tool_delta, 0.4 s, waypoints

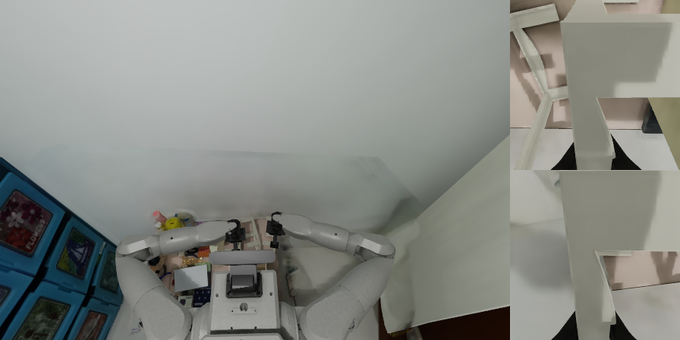R 88 1172 535, 3 99 16, -99 1 17, 16. L -130 1172 499, -2 99 17, -100 -1 -6, 16. Camera 1386, -2 76 65, 100 3 0

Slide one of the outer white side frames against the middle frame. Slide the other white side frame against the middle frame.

R487520496495499473484 L487481501499500488484
